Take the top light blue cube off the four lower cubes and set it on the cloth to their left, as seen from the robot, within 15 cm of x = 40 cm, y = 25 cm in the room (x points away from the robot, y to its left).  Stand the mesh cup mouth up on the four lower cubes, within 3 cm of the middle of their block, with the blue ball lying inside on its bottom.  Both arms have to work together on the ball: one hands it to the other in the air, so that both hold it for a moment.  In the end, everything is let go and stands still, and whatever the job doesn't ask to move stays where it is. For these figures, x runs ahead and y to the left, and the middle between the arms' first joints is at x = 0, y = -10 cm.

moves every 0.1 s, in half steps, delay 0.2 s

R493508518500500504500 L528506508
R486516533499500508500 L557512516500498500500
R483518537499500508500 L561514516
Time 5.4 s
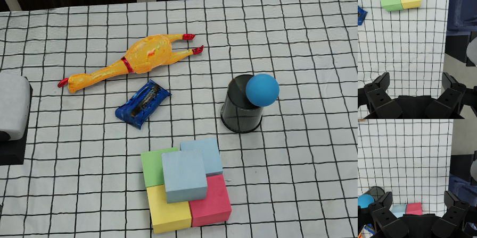C563 R567633306501600499504499400085e573548189 L441635297498600497505497400085e448548181

R476528550497500514500 L579520524
R472534562497498516500 L586526526500496498500
R469536570497498518500 L592528531500494498500
R467540576497498520500 L598530531500494498500
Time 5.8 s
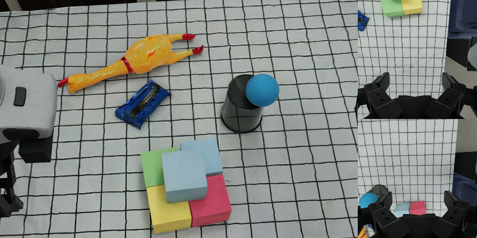C563 R565634311498600500503500400085e573546193 L449635299498600498505499400085e448548182

R464542582497498520500 L600530533498494498500
R466542582497498520500 L598528533498494498500
R466544584495498520500 L598530533498494498500
R466544584497496520500 L600532535498494498500
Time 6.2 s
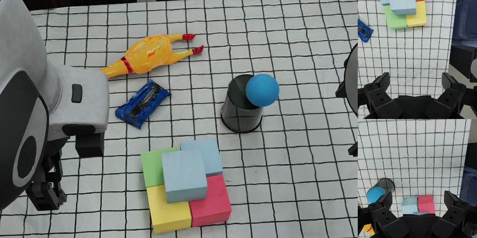C563 R561639320489599500503501400085e573543204 L462638302498600500507500400085e448546186

R466544584497496520500 L598532533498494498500
R466544584497496518500 L600536533496494498500
R466544586497498518500 L600540533496492496500
R468544584497498518500 L598542533496492496500
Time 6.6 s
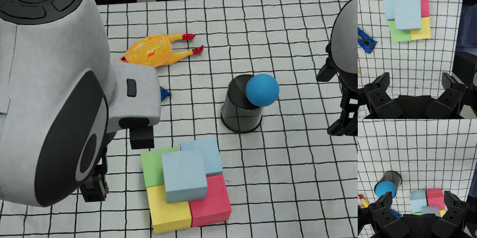C563 R557643329481598500503500400085e573541216 L473641305497600501508501400085e449544192

R468544584499498518500 L596550531496494496500
R470544582499498518500 L592554529496494498500
R473540574499498516500 L584554526496494498500
R478534563499496512500 L569546523496494498500
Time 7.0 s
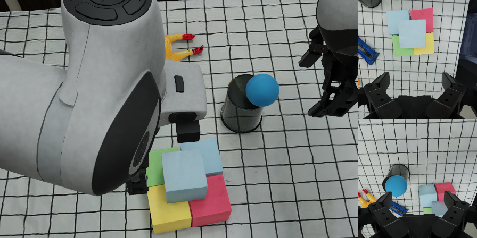C563 R552649340472596499503499400085e572541231 L487647309497600501510501401085e451542202

R482528551499496510500 L557542520498496498500
R485522541499498508500 L545538517
R487518535499498508500 L537534515
R488516529502498506500 L531532512498496500500
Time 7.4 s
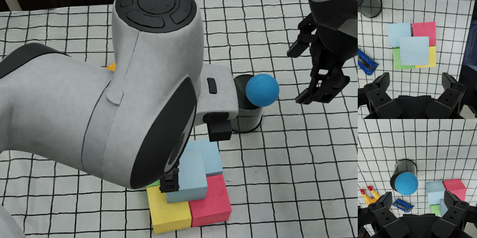C563 R549653348467594498503499400085e570542241 L496652312498600500512500401085e453541211

R490514525502498506500 L527528512
R490514521 L525526512
R490514521 L525524512
R492514522500498504500 L525524512
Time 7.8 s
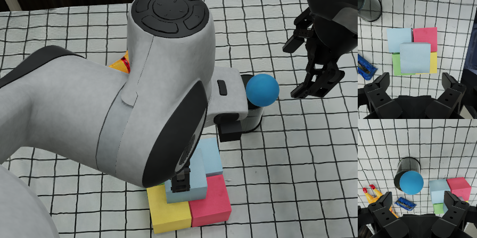C563 R548654350465594498503499400085e570543244 L499655312499600500513500401085e454541215

R493516520 L523524510
R493514518 L519520509
R493512514 L516516507
R495510510 L512512507
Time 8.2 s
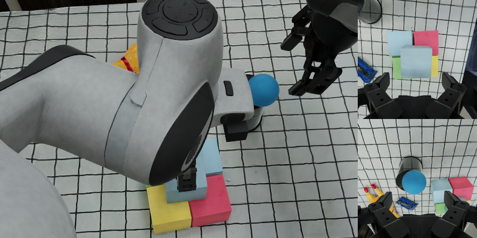C563 R548655352464593498503499400085e569543246 L501657313499600500513500401085e455541218

R495510510 L510510505
R495508508 L510510505
R495508508 L510510505
R498506506 L506508502
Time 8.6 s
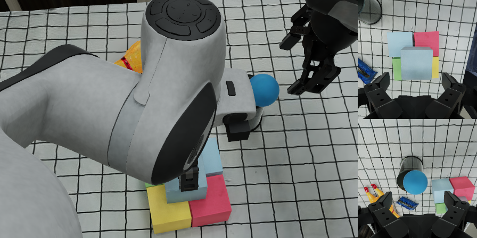C563 R547655353464593498504499400085e569544247 L502658314499600500513500401085e455541219

R498504502 L504504502
hold
hold
hold
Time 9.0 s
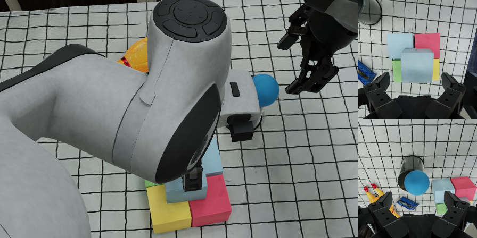C563 R547656354463593497504499400085e569544249 L503660314499600499514499401085e455541221

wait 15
L496502498
L496502498
L496502498
L496502498
R492528503 L498528498
R481554511 L500556498
R471580512500500498500 L502582500
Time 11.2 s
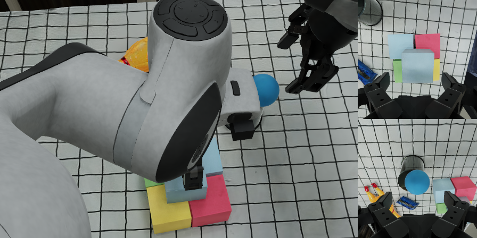C563 R547656354463593498504499400085e569544248 L503659314499600500514500401085e455541221

R465600514 L506602502500502498500
R471584514 L512584503
R475578512 L514578505
R479570515 L514570507
